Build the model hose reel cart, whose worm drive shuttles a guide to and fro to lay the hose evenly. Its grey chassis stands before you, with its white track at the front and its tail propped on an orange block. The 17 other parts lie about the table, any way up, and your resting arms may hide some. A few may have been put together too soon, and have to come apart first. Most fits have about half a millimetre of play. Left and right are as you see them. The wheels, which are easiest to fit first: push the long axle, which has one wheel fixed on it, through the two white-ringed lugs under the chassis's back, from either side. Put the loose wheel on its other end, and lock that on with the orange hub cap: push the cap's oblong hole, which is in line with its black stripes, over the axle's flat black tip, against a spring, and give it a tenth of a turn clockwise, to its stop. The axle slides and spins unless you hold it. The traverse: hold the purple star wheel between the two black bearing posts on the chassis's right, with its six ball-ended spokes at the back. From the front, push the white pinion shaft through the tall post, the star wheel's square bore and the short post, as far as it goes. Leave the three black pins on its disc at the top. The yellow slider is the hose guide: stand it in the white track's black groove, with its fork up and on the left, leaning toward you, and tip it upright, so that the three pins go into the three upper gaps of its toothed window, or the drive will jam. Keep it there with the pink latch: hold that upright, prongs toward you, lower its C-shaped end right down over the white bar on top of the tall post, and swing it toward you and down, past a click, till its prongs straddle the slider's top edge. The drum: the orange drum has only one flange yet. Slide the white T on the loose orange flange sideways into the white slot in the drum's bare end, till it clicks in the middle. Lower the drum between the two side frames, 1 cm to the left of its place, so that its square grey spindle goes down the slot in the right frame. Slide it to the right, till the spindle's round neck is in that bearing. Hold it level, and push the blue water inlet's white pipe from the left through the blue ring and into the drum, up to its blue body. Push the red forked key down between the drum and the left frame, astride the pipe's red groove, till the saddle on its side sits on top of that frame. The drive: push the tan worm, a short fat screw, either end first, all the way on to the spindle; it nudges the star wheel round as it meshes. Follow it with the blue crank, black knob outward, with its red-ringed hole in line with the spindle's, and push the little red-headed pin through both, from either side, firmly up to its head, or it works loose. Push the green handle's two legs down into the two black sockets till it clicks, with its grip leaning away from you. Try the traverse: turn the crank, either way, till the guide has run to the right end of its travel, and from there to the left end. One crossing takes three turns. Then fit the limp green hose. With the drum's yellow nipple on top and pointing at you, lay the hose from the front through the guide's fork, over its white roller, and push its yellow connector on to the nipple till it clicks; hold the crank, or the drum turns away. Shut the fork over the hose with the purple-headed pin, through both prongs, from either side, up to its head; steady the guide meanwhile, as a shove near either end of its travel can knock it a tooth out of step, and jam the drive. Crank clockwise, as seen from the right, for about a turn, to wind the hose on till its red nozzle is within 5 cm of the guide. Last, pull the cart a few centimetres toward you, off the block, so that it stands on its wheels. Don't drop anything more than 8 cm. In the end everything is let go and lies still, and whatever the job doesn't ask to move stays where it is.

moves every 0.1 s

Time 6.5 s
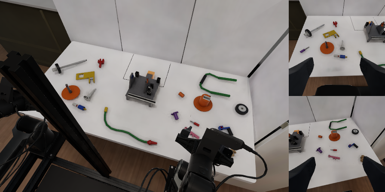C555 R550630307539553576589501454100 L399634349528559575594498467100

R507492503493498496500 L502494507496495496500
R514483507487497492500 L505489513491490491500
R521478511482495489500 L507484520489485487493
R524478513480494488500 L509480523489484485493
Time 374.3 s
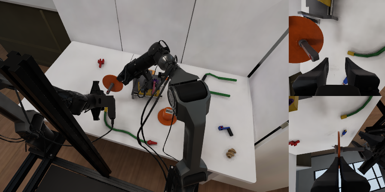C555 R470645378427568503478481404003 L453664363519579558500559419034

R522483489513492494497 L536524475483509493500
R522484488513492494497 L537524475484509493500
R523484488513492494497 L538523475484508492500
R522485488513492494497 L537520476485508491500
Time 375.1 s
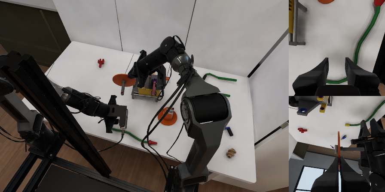C555 R484632371435574515493514401003 L471679348537590525492530405034

R524487484514492491497 L544512478485504485506
R521489486512493492497 L541508481487504486500
R523489485512492492497 L543506483486503483500
R525489483513492490497 L547505485486503481500
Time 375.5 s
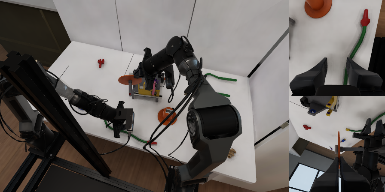C555 R492627366440577522504530405004 L483684341549587509493515401040

R521492486511493492497 L540503488489502483500
R524495486512493490497 L543500492491500481500
R528498486513492488497 L547498497491498478500
R535505487514490484497 L552496503491496474500
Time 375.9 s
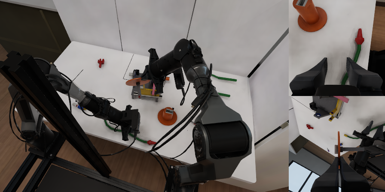C555 R500624361447580528516542411004 L494687337563578500494504400040

R539509490515490482497 L552494508492495472500
R542517493513490481497 L548491516494493472506
R543521497512490481497 L544489521496492472506
R532517500509493486497 L533488518498494478500
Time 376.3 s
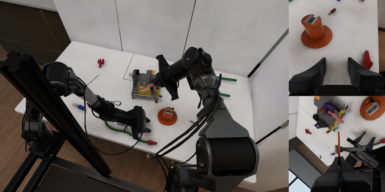C555 R513629357459585533534548419004 L507688341580560500502497400045

R531517500508492486497 L527487523501492479500
R534518498508491484497 L525487527502491478500
R529516499506493486497 L521488525503492481500
R531517497506492485497 L518487529504491481500
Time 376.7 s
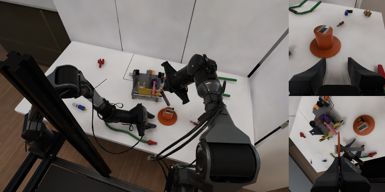C555 R521633356467588535547547425004 L513688346588547506509497400045

R534519495506490483497 L516487534505489479500
R528515496505492486497 L513487529505491482500
R530516494504490485497 L513495519505493486518
R533517492504489483497 L514503510504495488518
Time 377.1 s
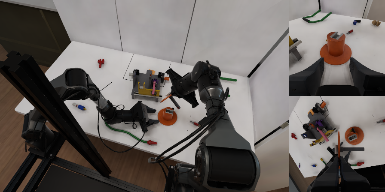C555 R529638354476590536559543432004 L516687354592534516518499402054

R527514494503491486497 L513503505503496491509
R529515492503490485497 L509498502503498493500
R532516490503488484497 L507492501502499494500
R536519486502485481497 L506489502502500494500
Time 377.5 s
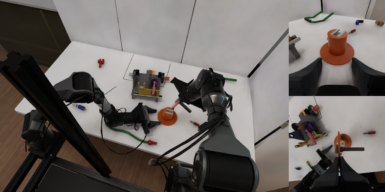C555 R540644350487593536575533442004 L518690354593531520521500402063

R536520484501484480497 L506490502502500495500
R526513490501489485497 L505491502502500495500
R523512490500489487497 L504493501501500496500
R522510490500490488497 L502496500
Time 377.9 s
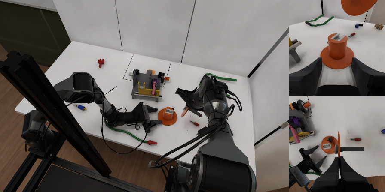C555 R548648345497594534586520453004 L519688355594527520521500402063

R521511489499490487497 L501498500
R516508493500492490497
R514506495500493492497
R512505495500494493497
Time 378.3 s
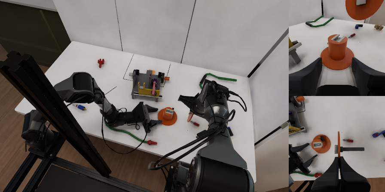C555 R552651342503594533591511460004 L519688355594527520521500402063

R512506495500494493497
R511505495500495494497
R510505496500495494497
R510504497500495494497
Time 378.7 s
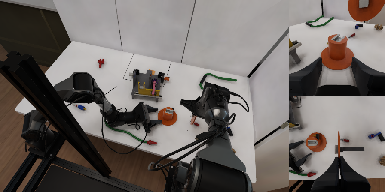C555 R555653340506595532594506465004 L519688355594527520521500402063

R510504497500495494497
R509504498500496495497
R507502499500497496497
R505501500
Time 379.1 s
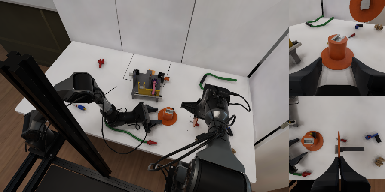C555 R556653338508595532595502468004 L519688355594527520521500402063

R504500501
R503501501
R503501501
R503501501
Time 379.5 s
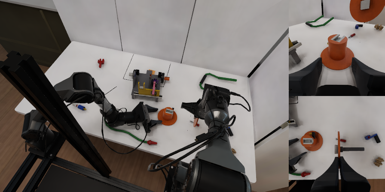C555 R557654338509594532595502469004 L519688355594527520521500402063

R502500502
R502500501
hold
hold
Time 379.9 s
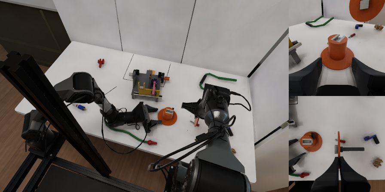C555 R557653339509594532595501469004 L519688355594527520521500402063

hold
hold
L510502502
L521503504
L526505505
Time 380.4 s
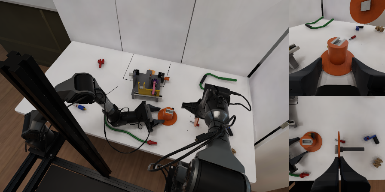C555 R557653339510594532595501469004 L524688356595525520521500402063

L525507504500501501500
L520509503
L516509503
L509507501
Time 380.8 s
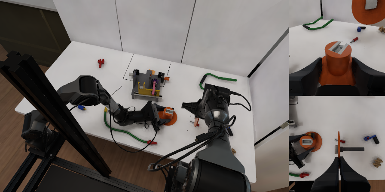C555 R557653339510594532595501469004 L530689357595525520521500402063

L504505500
L501504500
L500503499
L500503499499500501460
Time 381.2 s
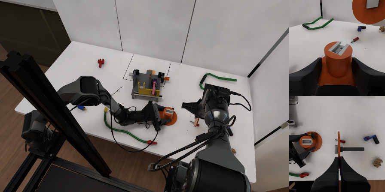C555 R557653339510594532595501469004 L531690358595525520521500402056

L499503499499500501460
L500502499499500501460
L500502499500500501460
L500502500500500501460
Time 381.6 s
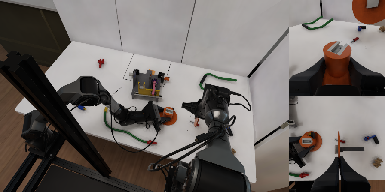C555 R557653339510594532595501469004 L531690358595525520521500402048

L499502499500500501460
L499486499
L499471499
L499473499
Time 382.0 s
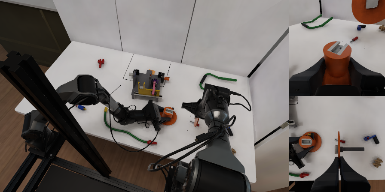C555 R557653339510594532595501469004 L531688357594529520520500402048

L500477501
L500485502500500497490
L499490501
L500490502500499497490
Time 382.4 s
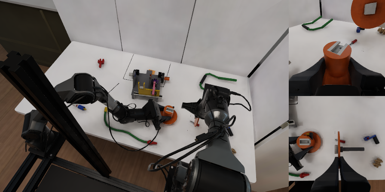C555 R557653339510594532595501469004 L531686357594529519520499402048

L500489502501499497490
L501489502501500497490
L501491502501500497490
L501494501
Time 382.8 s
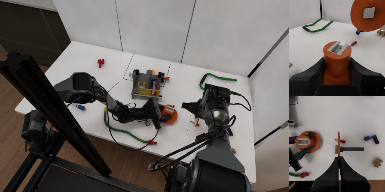C555 R557653339510594532595501469004 L531684357594527520521500402048

L500497502
hold
hold
hold
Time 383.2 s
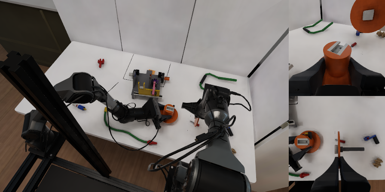C555 R557653339510594532595501469004 L531683357595526520521500402048

hold
L499486501
L499471501
L499460500
L499458500
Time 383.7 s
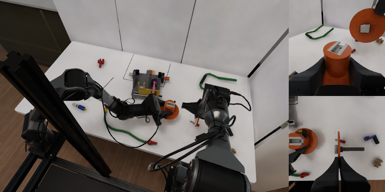C555 R557653339510594532595501469004 L531675358595524520521500402048

L496469500505501503490
L492479500509503505490
L488491500515505507490
L486498501519506509490
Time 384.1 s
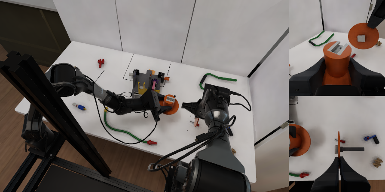C555 R557653339510594532595501469004 L529664358595524520518510402048

R490501502498506505497 L485502501522507509490
R480502503495513509497 L484502500523507509490
R473502504494518512497 L484502500523507509490
R471500504493520513497 L485501500523507509490
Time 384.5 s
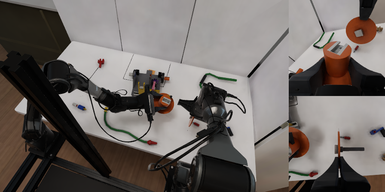C555 R552655339505596527590507457003 L523663359594527519508536407048

R472500504493520513497 L485500500523508509490
R471500504493520513497 L484501500523508509490
R470500504493521513497 L484501500523508509490
R469500504492521514497 L484502501523507508490
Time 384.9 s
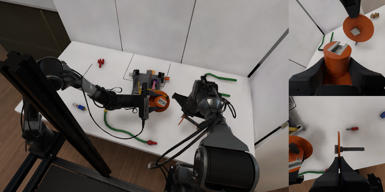C555 R543655341498598519577514438003 L518662359594530517496559419048

R469500504492521514497 L484502501522507508490
R468499504492520514497 L484502501522507509490
R468499504493520514497 L485501501522507509490
R468499504493520514497 L485501500523507509490
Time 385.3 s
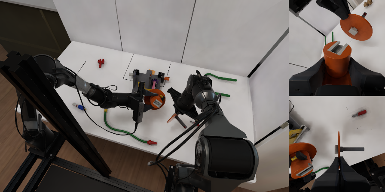C555 R535656342489598514561518423003 L514661360593532517487575435048

R468499504492520514497 L484502500523508509490
R468499504492520514497 L484502501523507509490
R468499504492520514497 L484502501522507509490
R468499504492520514497 L484502501522507509490
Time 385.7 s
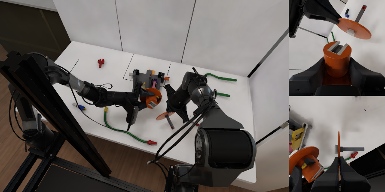C555 R525657344476597511537519409003 L508659360592534518475588461048

R468499504492520514497 L483502501522507509490
R467498504492520514497 L483503501522507509490
R469498504493519513497 L484503501521507509490
R473498505494517511497 L487503501518506508490
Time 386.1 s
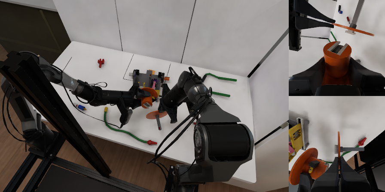C555 R517657344466594509517515403003 L504658361591536519467593483048

R477498505495514510497 L489503501515505507490
R484499503497509507497 L492505501509503505490
R486499502497507506497 L493505501507502505490
R487499501497506505497 L494505500507502504490
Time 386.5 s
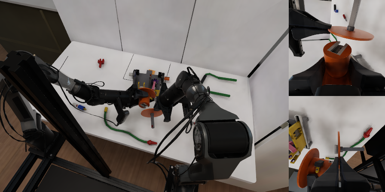C555 R512657346460591510503512401003 L501657361591537520462593499048

R486500500496507505497 L494504500507502504490
R486500500496507505497 L493504501507502505490
R486500500497507505497 L494503501507502504490
R487500499497507505497 L494503502506502504490
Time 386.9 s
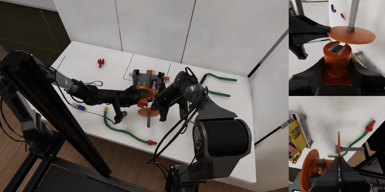C555 R508657347457590511495510401003 L500656361590538520460591508048

R490500499497505504497 L495505501504501504490
R493500498498503503497 L497505500502500503490
R495500498 L498506500
R496500498 L498506500
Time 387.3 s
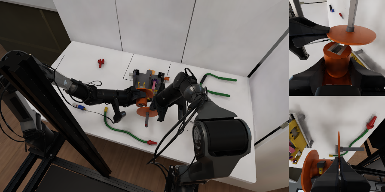C555 R507657347456589512492509401004 L499656362590538520459591512048

R496500498 L499505500
R496500498 L499505500
R496500498 L499504500
R497500498 L500504499
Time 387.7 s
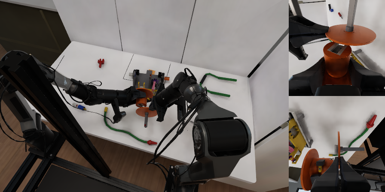C555 R506657347455589511491508401004 L498657362590539521458590511048

L500503499
L500502499
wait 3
R500498503
R500497505500500499497
R500497507
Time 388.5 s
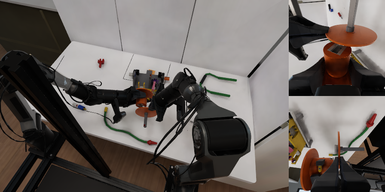C555 R506657347455588511490508401004 L498657362590539521458590511048

R501496509501499498497
R501496509501499497497
R501496507
R501497504
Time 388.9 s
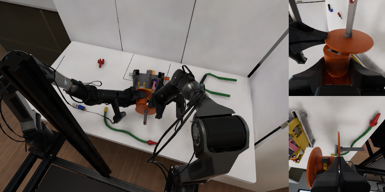C555 R506656349456589512490509401004 L498657362590539521458590511048

R502498502
R502498502
R502498502
R501498502
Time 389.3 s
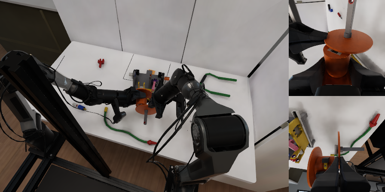C555 R506656349457589511491508401004 L498657362590539521458590511048

R501498501
hold
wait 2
R499499501
R498498502500501499497
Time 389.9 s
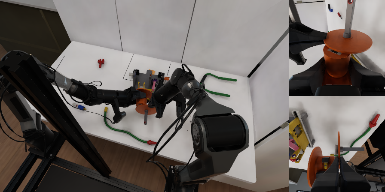C555 R506656349457590511491508401004 L498657362590539521458590511048

R497496502
R497494502
R496492501
R495491501
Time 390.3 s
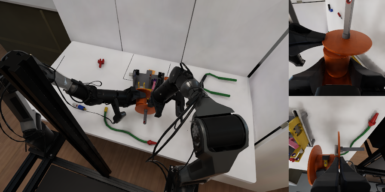C555 R505655349458590510491507401004 L498657362589539521458590510048

R494491501
R495490501
R496491501
R495490501
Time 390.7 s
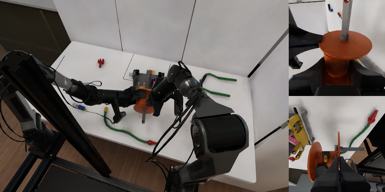C555 R504653349459590510491507401004 L498658362589539521458590510048

R495490501
R494489501
R493487501
R491485501502500502497
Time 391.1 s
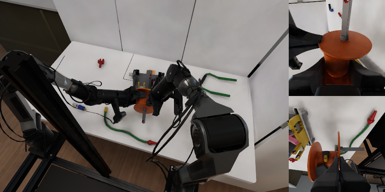C555 R504653349460591510491506401004 L498657362590539521458590510048

R491485501502500503497
R489484501502500503497
R488483501502500504497
R487482501503500504497 L500502499
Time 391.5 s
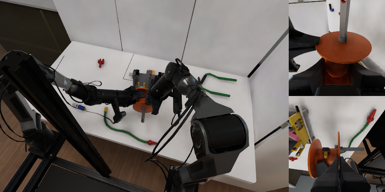C555 R502650349460591509492507401004 L499657362590539521459591510048

R489484501502501504497
R490486501502501503497
R491486501502501503497
R491487502502500503497
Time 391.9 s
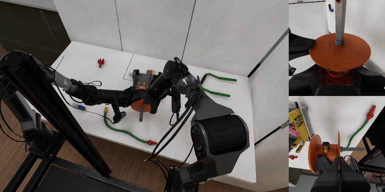C555 R501648349460591509491506401004 L498657362590539521458590510048

R493489501502500503497
R494491501502500502497
R495491501502501502497
R495492501502501502497
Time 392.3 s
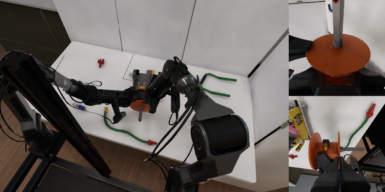C555 R500647349459591509491506401004 L498657362590539521458590511048

R496493501502500502497
R498495501
R498495501
R498495501
R498496501
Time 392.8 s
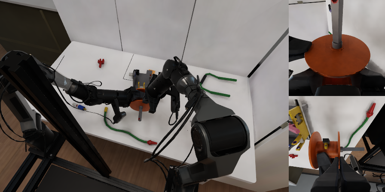C555 R500647349459591510491507401004 L499657362590539521458590511048

R498496501
R498497501
R498497501
R498498501
R498498501 L499502501
R500501500 L499501501
R502504499500500500497 L499499501
R502504500 L499500501500500501522
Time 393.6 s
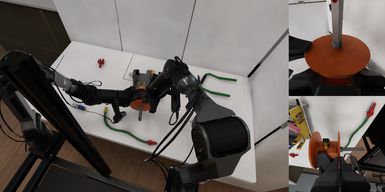C555 R500646349459591510492507401004 L499656362590538521459590511049

R501504500 L499501501500500501522
R501505499 L499501501500500501519
R504508499
R505509499
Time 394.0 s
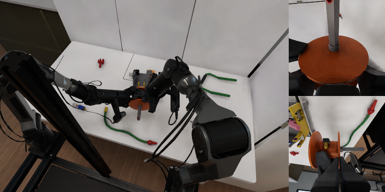C555 R499645349457590511491508401004 L498657362589540521458590511069

R505509499499500497497
R504508499
R504507499
R504507499 L501498501
R504506499 L501498501
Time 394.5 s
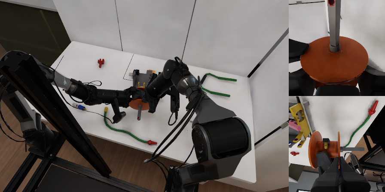C555 R499646350458590512491509401004 L498657362589540521457590511069

R503505498
R502504498 L490494498
R501503498 L481491496
R500502498 L475490495
